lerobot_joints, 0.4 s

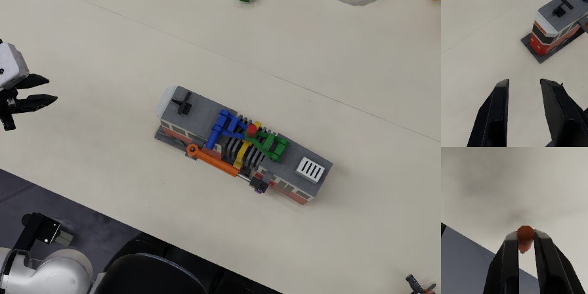R joints -89 -107 121 2 -48 -28 15, 203 -385 43, 27 -18 -95, 53 85 -2, 12. L joints -105 123 -82 1 -60 41 -71, 243 308 255, 57 -45 -68, -62 -78 0, 27. Camera 105 -42 946, 23 10 -97, 40 -92 0
{"right_j1.pos": -88.8, "right_j2.pos": -106.5, "right_j3.pos": 121.2, "right_j4.pos": 1.9, "right_j5.pos": -48.5, "right_j6.pos": -28.4, "right_j7.pos": 14.7, "right_grip.pos": 15, "left_j1.pos": -104.9, "left_j2.pos": 123.4, "left_j3.pos": -82.0, "left_j4.pos": 0.7, "left_j5.pos": -60.0, "left_j6.pos": 40.7, "left_j7.pos": -71.4, "left_grip.pos": 33}

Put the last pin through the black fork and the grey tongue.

{"right_j1.pos": -99.3, "right_j2.pos": -106.4, "right_j3.pos": 113.4, "right_j4.pos": 12.1, "right_j5.pos": -14.5, "right_j6.pos": -52.9, "right_j7.pos": 38.2, "right_grip.pos": 0, "left_j1.pos": -104.9, "left_j2.pos": 123.4, "left_j3.pos": -82.0, "left_j4.pos": 0.7, "left_j5.pos": -60.0, "left_j6.pos": 40.7, "left_j7.pos": -71.4, "left_grip.pos": 32}
